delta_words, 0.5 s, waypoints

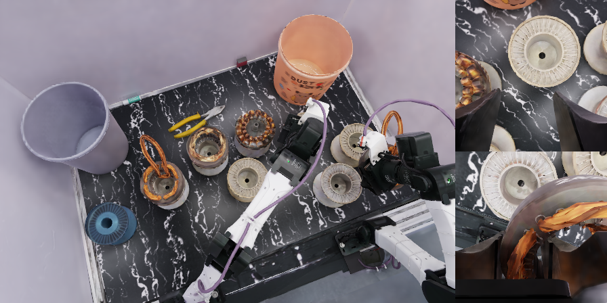R 404 827 189, -29 90 31, 75 2 66, 35. L 223 839 328, 31 61 73, 92 -1 -38, 61. Camera 1045, 0 95 31, 100 0 0

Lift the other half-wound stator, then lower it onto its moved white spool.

R left 47 down 58 near 20 tipnear 2 ccw 13 tipright 2 close 35 L left 86 up 11 near 40 tipnear 5 ccw 17 tipleft 2 open 1
